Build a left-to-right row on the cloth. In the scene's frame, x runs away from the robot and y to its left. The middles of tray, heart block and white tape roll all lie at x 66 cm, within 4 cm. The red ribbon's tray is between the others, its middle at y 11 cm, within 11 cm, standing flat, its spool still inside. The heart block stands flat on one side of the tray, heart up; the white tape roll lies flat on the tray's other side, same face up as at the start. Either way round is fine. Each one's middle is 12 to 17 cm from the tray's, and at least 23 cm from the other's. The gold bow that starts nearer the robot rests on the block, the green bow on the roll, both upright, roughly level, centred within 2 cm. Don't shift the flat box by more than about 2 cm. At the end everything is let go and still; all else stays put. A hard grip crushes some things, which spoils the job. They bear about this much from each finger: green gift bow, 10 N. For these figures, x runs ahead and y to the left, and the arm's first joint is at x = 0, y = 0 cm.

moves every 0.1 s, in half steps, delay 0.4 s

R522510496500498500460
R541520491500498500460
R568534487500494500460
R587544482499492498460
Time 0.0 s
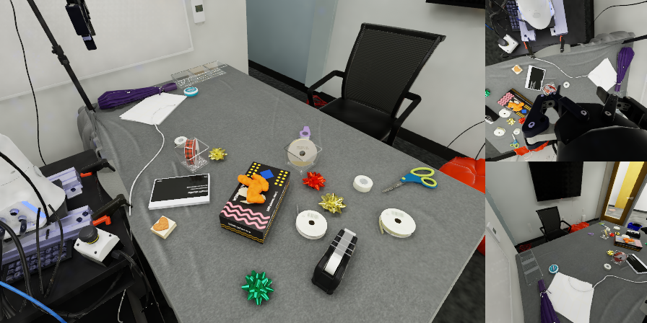C543 R396548423491599511464486592088e310481338

R597548480499490498460
R578536485499492498460
R578536485499490498469
R582534486499488496478
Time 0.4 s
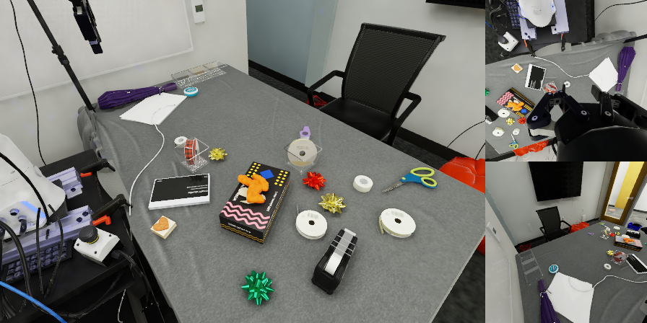C543 R402551422491599512462486591058e313479340

R592536484500486496487
R579528487499490496500
R580534486499488496500
R585538487499488496500
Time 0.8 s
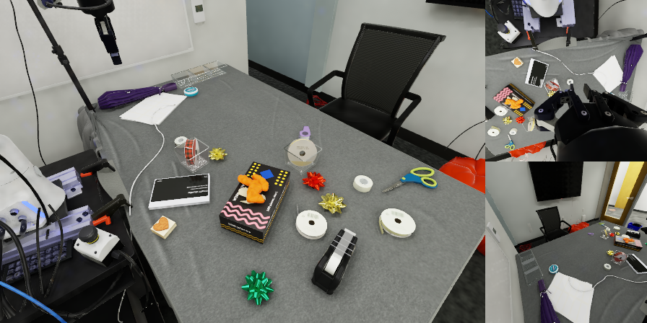C543 R412559420490599511458486590023e320476344

R592544484499486496500
R580536486499488496500
R580542486499488496500
R582546486499486496500
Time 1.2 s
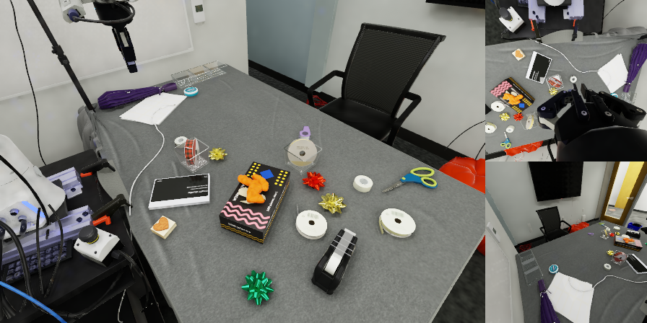C543 R421565418490599511454486587018e328474348

R588552484499484496500
R576542486499488496500
R576548486499488496500
R577552488499486496500
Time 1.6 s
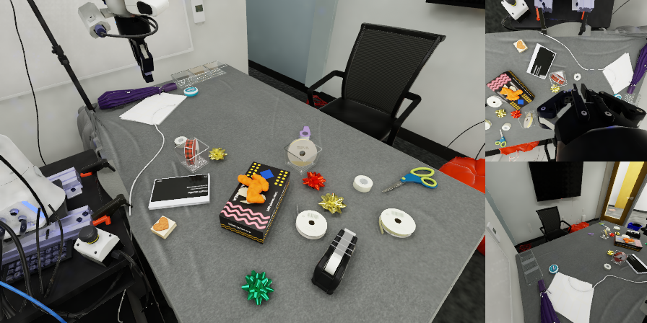C543 R431572416490599511449486585018e336472353

R580560486499484496500
R569550489499488498500
R569556491501488497500
R568560493501488497500
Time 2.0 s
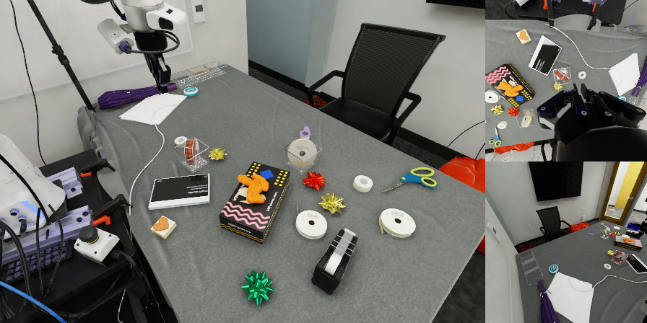C543 R439580414491599510444486582018e345472358

R571568494503486497500
R561556496503490497500
R559562497504490499500
R557566498504490499500
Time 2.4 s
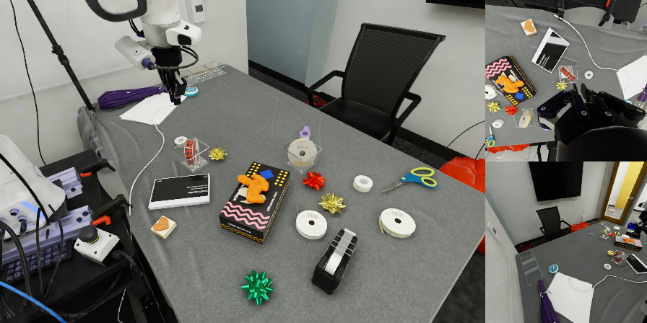C543 R446588412491599508439488579018e352472363

R555568498503490497500
R547550499503494497500
R541544501503494497500
R537538503504494499500
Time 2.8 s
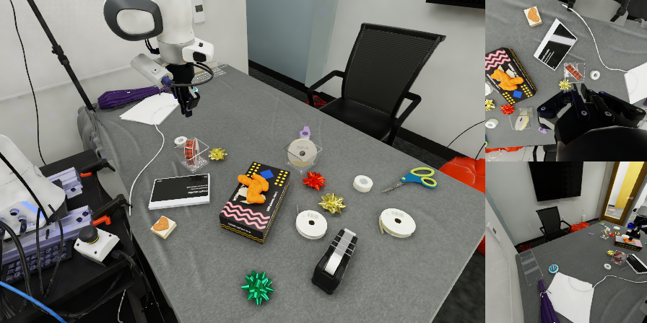C543 R453599410490599508435488575018e362475369

R535534502504496499500
R530526501
R529524502503498497500
R527520503505496496500
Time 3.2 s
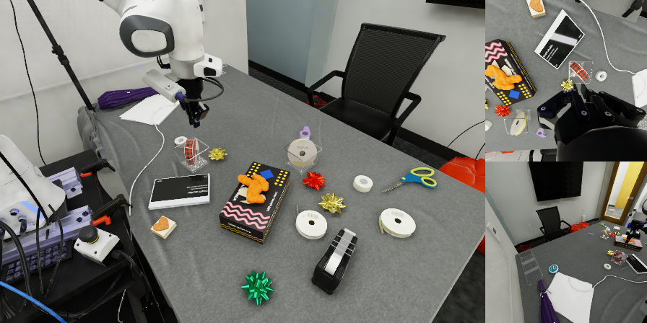C543 R457607410490599507432488572018e368477373

R525518503505496496500
R523514504
R523512504
R521512505
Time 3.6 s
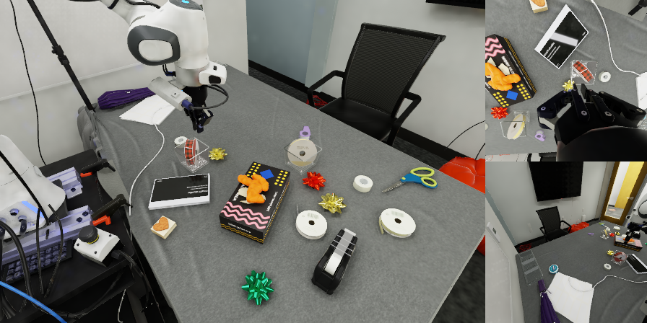C543 R458612409490599507431488572018e372479375

R521512505
R521510505
R519506506
R519502506
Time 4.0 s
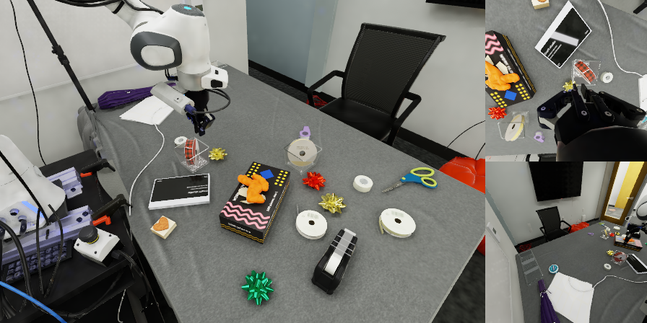C543 R459614409490599507430488571018e374480376

R517498506
R517498506
R517496506
R514498503
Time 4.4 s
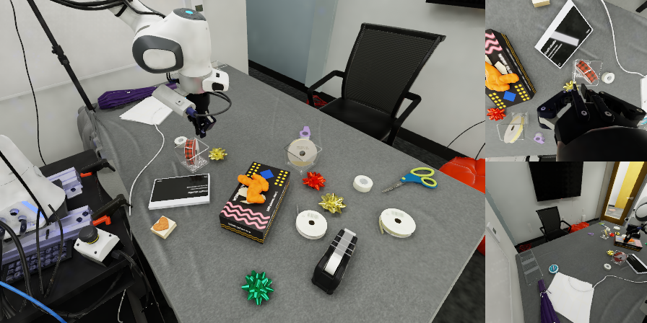C543 R460616409490599507430488571018e375481376

R510500503
R505500502
hold
hold
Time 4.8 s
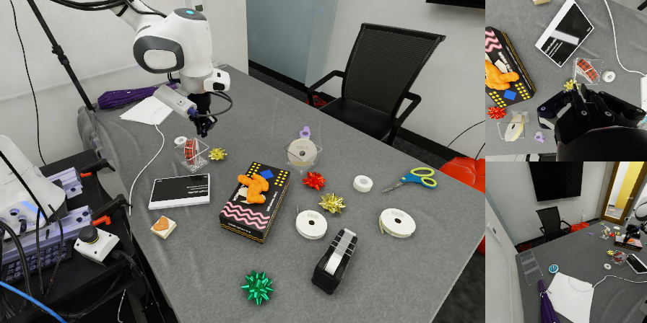C543 R461616409491599508430488571018e375481376

hold
hold
hold
R494522502
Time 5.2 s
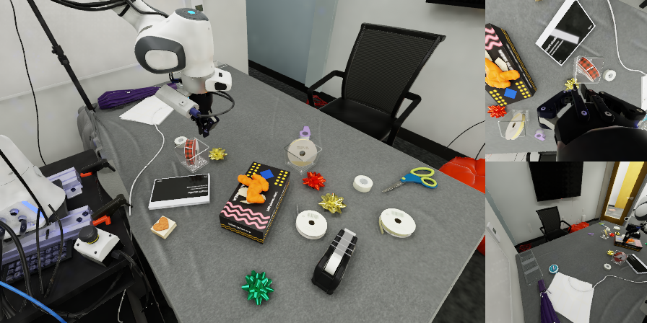C543 R462616410492599509430488570018e376481377

R490542506
R486570508
R483584506
R484582504
R485570501
R489556500
R491542499
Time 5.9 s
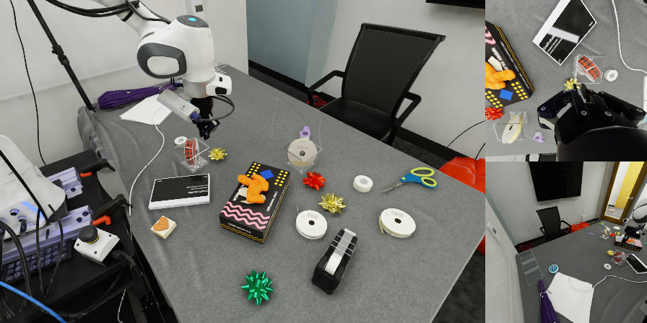C543 R461623411492599509430488570018e379483379

R493526498
R493520498
R494516500
R494516500
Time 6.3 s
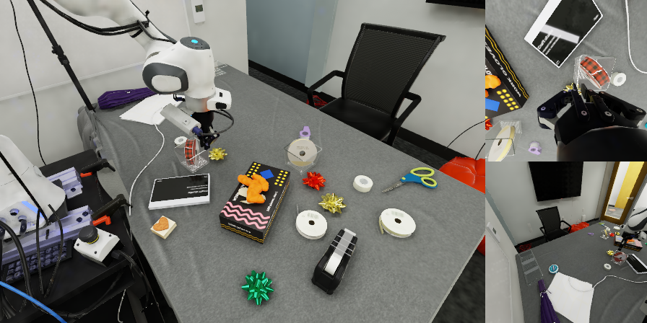C543 R460633412491599509430488571018e384487382

R496514500
R496514500
R496514500
R496514500
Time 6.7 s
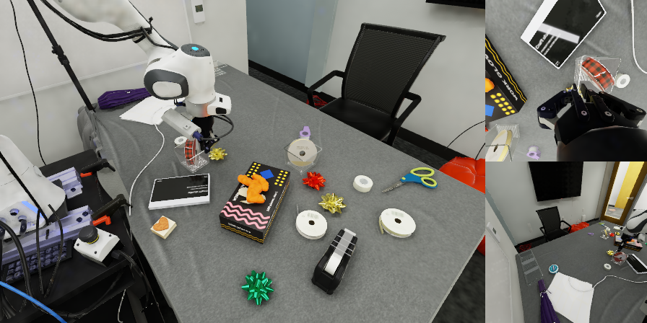C543 R460636412491599509430488571018e386489383

R496512500
R497508499
R497504499
hold
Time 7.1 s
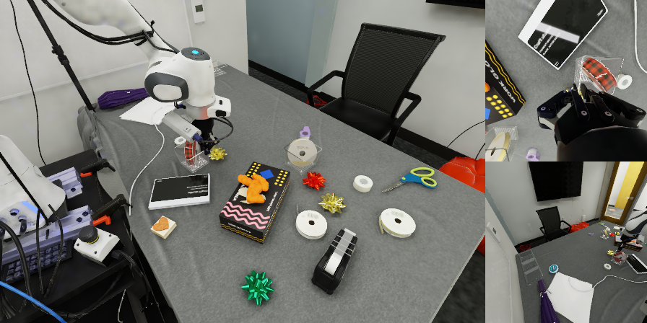C543 R459638412491599509430488571018e386489383

hold
hold
R497498499500498500482
R497498499500498500482
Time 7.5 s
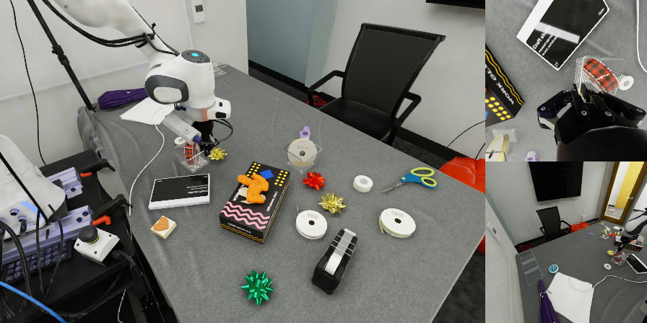C543 R459639412491599509430488571018e387490384

R497498499500500500485
R497498499500500500494
R497476499
R497454499
R500424506500504500500
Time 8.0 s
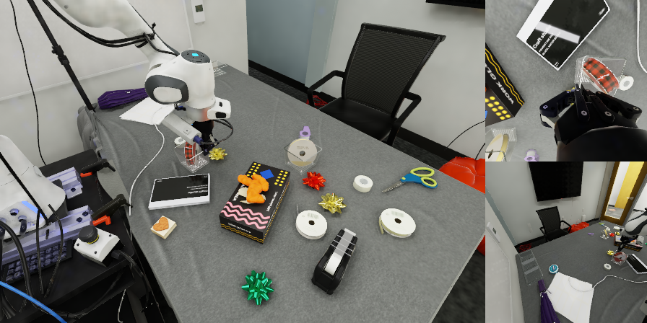C543 R459639412491599509430488570004e387490384

R503398514
R510408537499508503497
R520430557497510503497
R523456566495510504497
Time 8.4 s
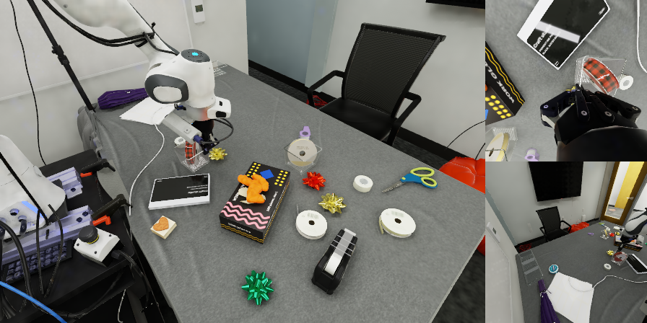C543 R460638413492599509430488570004e386489383

R529480575493510505497
R534492579493510505497
R543500584493512505497
R535504564493508505497
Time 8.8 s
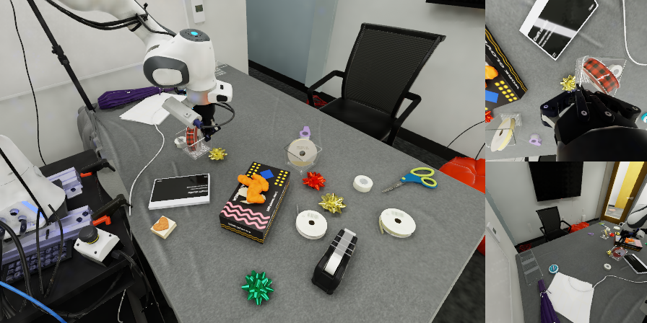C543 R463626420494599512432487572004e382486382

R538508565493508505497
R541508568491510505497
R545508579493512503497
R537506563493508503497
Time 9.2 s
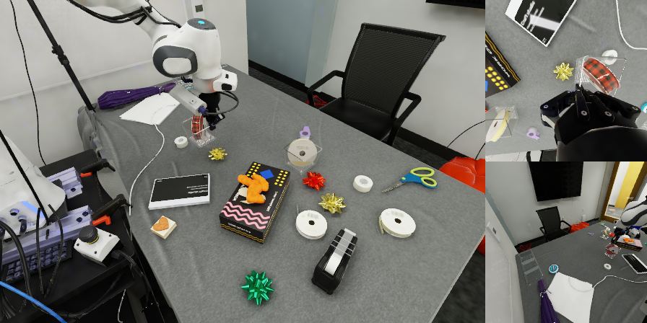C543 R468624432494599513435486575004e384489386

R536516566493508503497
R534524562491508504497
R537526563491508504497
R531534552491506504497
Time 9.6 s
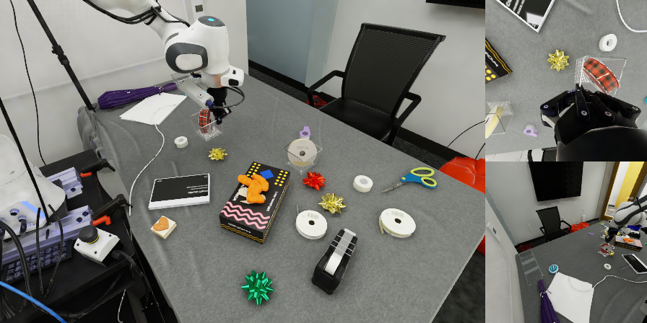C543 R473625442494599513438486578004e388494391

R526538541493506503497
R519538527493506503497
R515526518493504503497
R511520511493504503497
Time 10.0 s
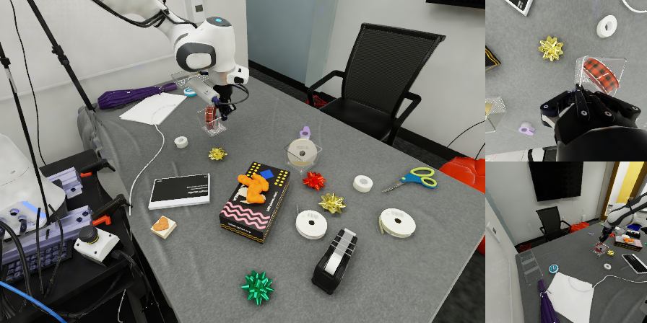C543 R477629451494599513441486579004e392500395

R508516510494502502497
R505514507494502502497
R502512506494502502497
R502512506494502502497
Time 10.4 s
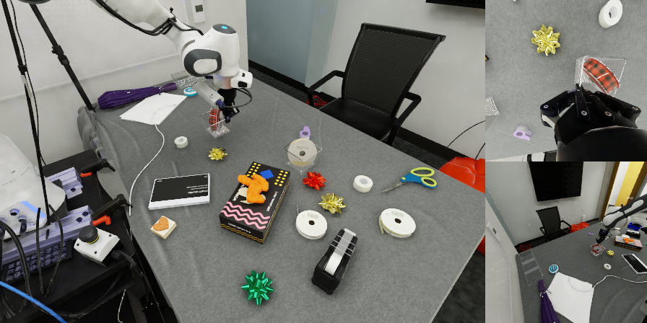C543 R479634454494599512442486580004e395505398

R502512506
R502512506
R504510505
R504506505
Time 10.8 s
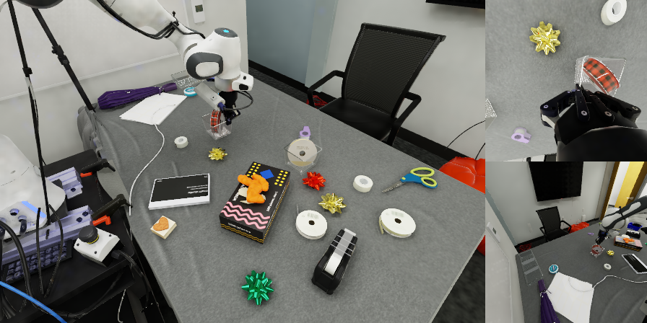C543 R479637454493599512442486580004e396507399

R507502506
R507498506
R505498507
R504498505
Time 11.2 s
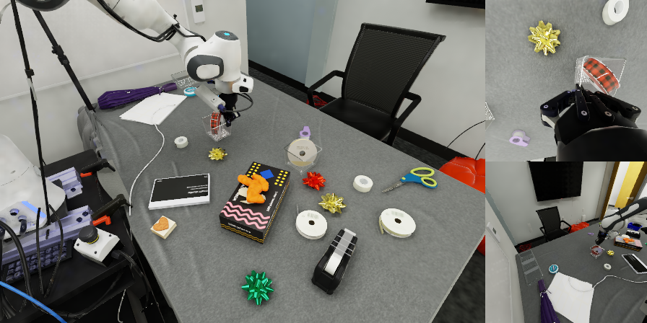C543 R479639454492599511442486580004e396508400

R504498505
R503498503
hold
hold
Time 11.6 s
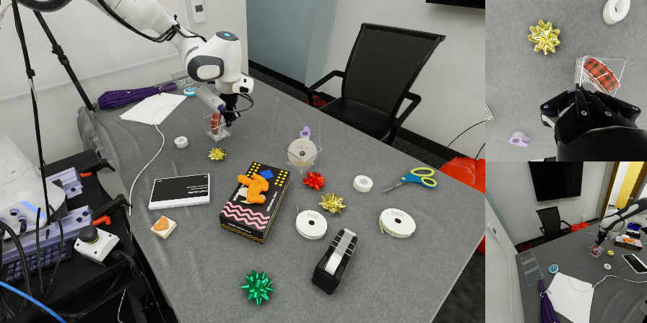C543 R479639454492599511442486580004e397509400

R497500499
R497500497
R499498496
R499498496
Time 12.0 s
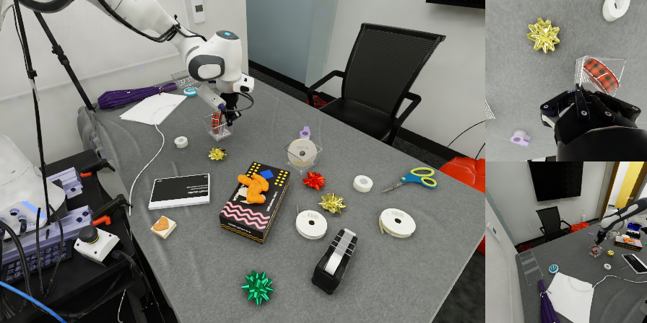C543 R480639455493599511443487581004e397509400

hold
hold
hold
hold
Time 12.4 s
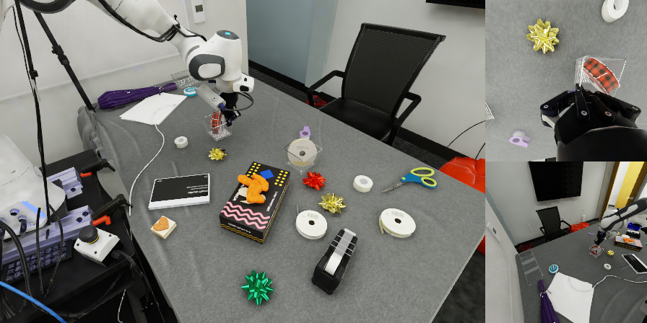C543 R479639455492599510443487581004e397509400

hold
hold
R500498496500500500540
R503496492500500500540
R510478486500500500540
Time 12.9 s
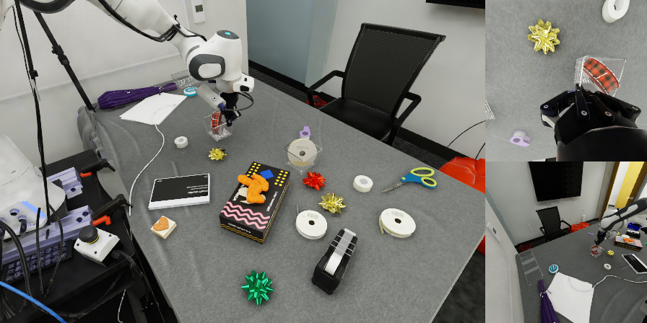C543 R479639455493599510443488581004e397509400

R511462479500500500540
R508428482502500499540
R501398487502500499540
R485404467502504499540
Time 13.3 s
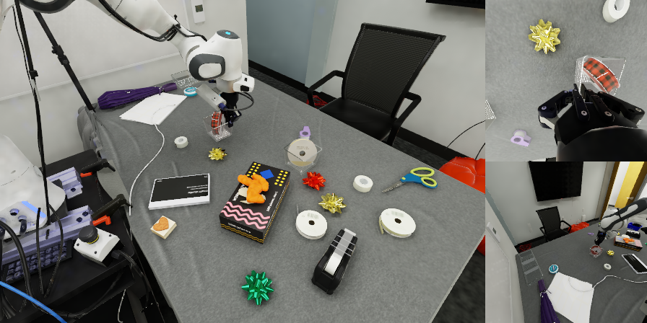C543 R480638454493599509443488581023e396508400

R467422442500508500532
R463456443501508502524
R451482427499512503515
R443494419498516501507
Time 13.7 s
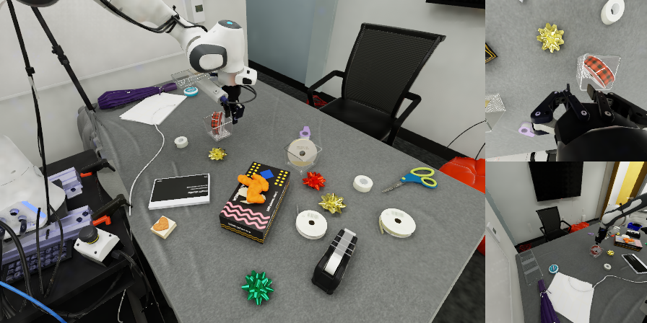C543 R483627453494599510443488582057e394505398

R441496407500520500500
R450494425501516497500
R449492423500518496500
R449492421500520496500
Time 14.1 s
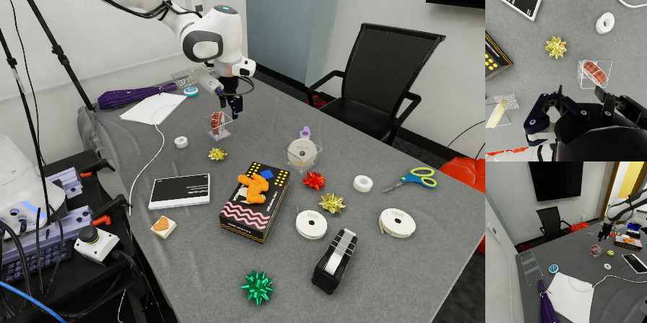C543 R480622444493599509448489585081e390497394

R443492413500524496500
R451494429502520495500
R450494425502522495500
R449494421502524493500
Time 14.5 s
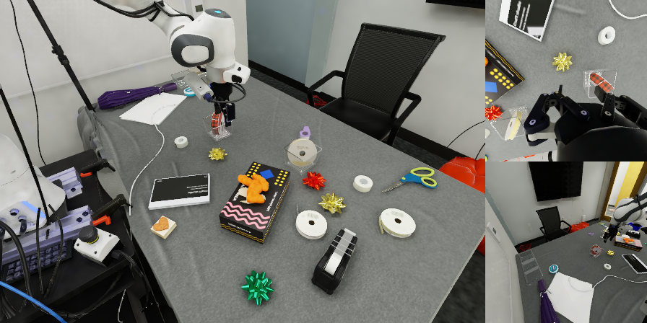C543 R475621433493599508456490589081e386492390

R445494412500528494500
R453494428500522496500
R451492427500522496500
R451492422500524494500
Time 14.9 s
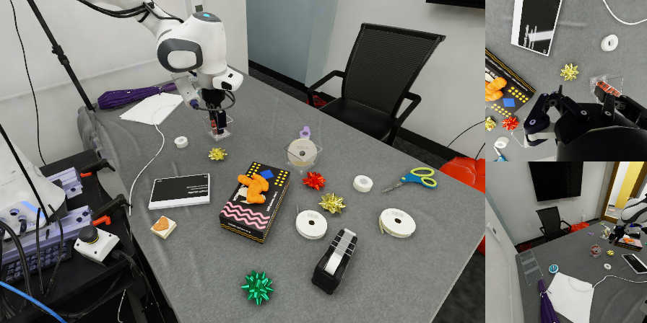C543 R470621422495600507466491594081e382487385

R448494413500528494500
R455494427500522494500
R453494426500524494500
R452494424500526494500
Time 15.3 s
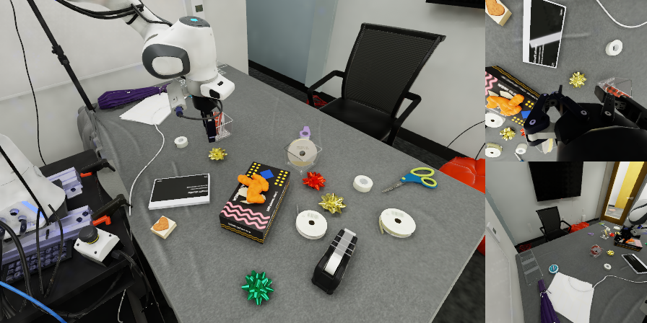C543 R465621413495600507476492597081e378484381

R448494415500530494500
R457494431500522494500
R455494427500524494500
R454494425500526494500
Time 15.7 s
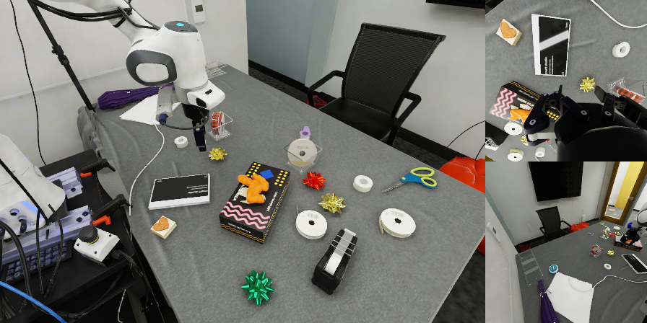C543 R460621400497600505491494599081e374480376

R449496417500528494500
R457494433500522494500
R455496432500522494500
R454496430500524494500
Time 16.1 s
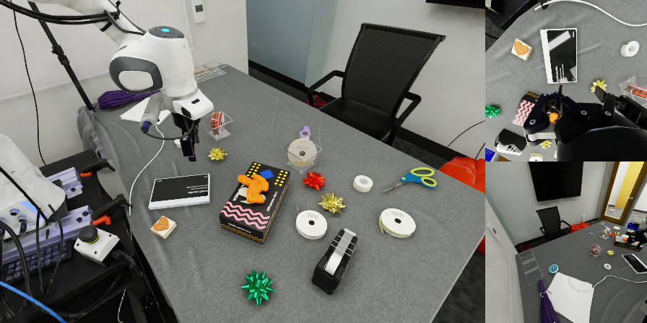C543 R455621389497600504504496600081e370478371

R450500419500528494500
R459498437502522493500
R458500435502522493500
R457504433502522493500
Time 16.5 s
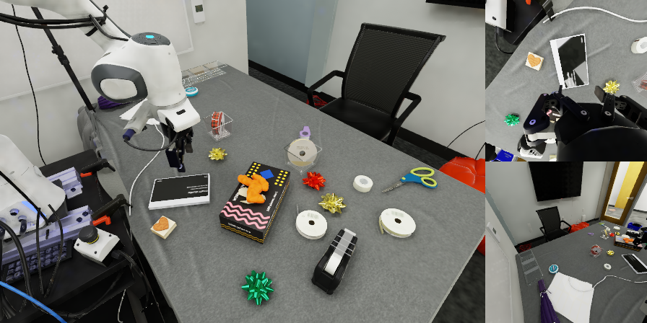C543 R449621378498600502516498599081e366476367

R453508422500524494500
R459506438500518494500
R459510438502518493500
R461514442502518493500
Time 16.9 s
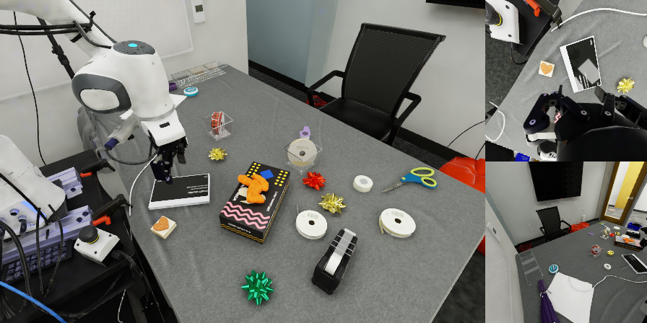C543 R444622367498600501528500596081e363475362

R462518440502518495500
R470514456500512496500
R476518464500510494500
R480522471500508494500
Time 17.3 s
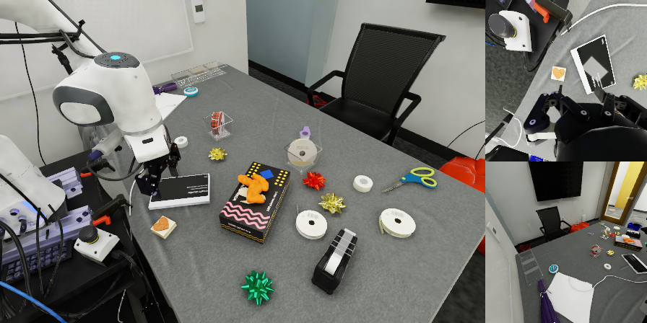C543 R439624357498600500538501593081e361474359

R480526471500508494500
R482524475500506496500
R488526479500506496500
R491526482
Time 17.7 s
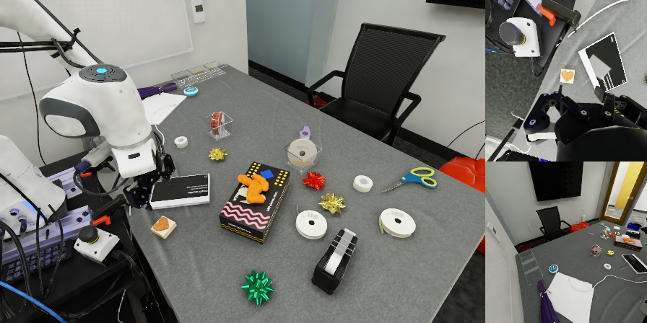C543 R436627350498600500544501590081e361474358

R492526484
R492524484
R493524488499500496500
R494524490
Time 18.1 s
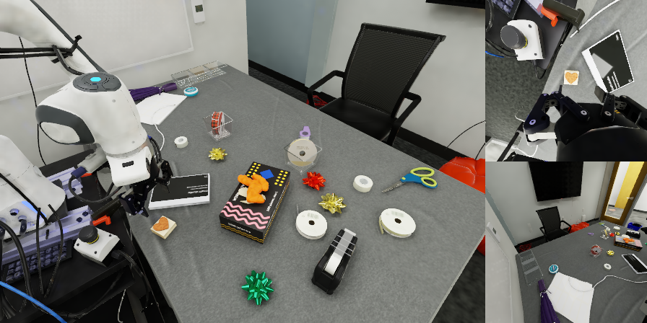C543 R434629348498600500547501588081e363475358

R495522491500502494500
R496520495
R496516495
R495512493
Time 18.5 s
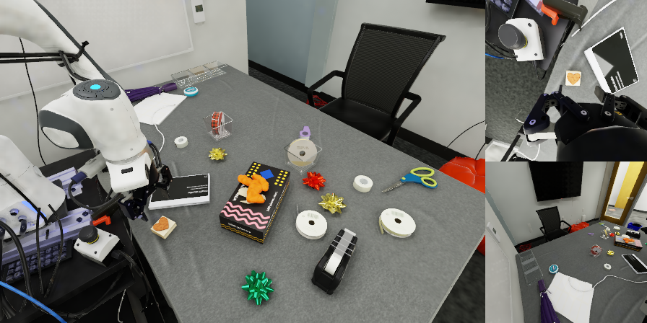C543 R434631347498600500549501587081e366475360

R495508493
R495506493
R497506493
R495506493
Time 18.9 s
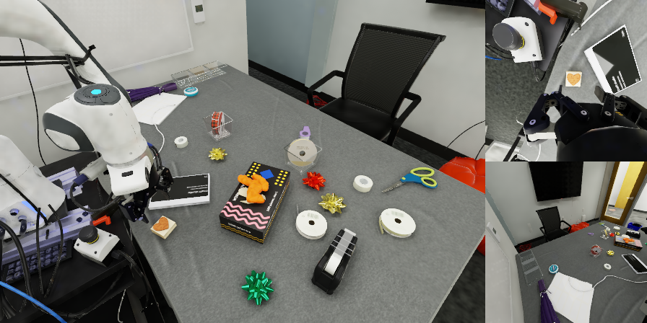C543 R434633347498600500550501587081e368476361

R494504496
R496502500
hold
hold
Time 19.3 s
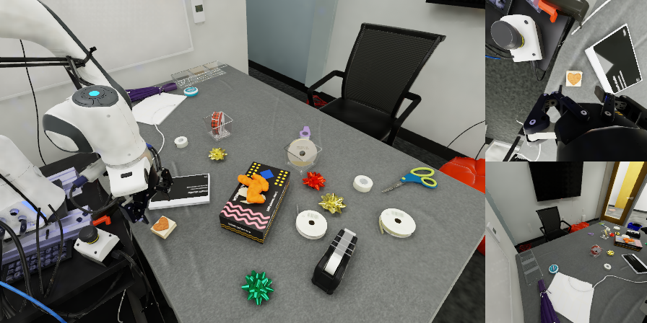C543 R433634346500600500549500587081e368476361

hold
hold
hold
R502516499
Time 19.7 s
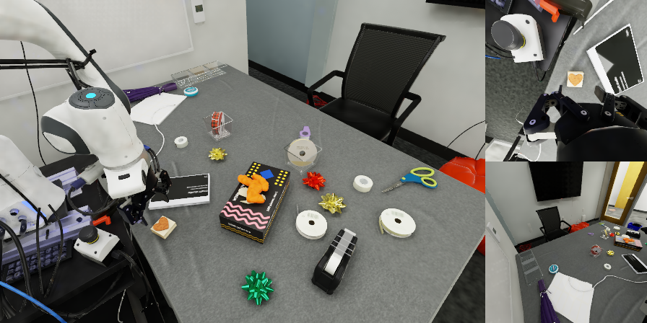C543 R433634346500600500549500587081e369476361

R502534499
R501556497
R500566494
R503566492495498504500
R510560492495498504500
R515550494
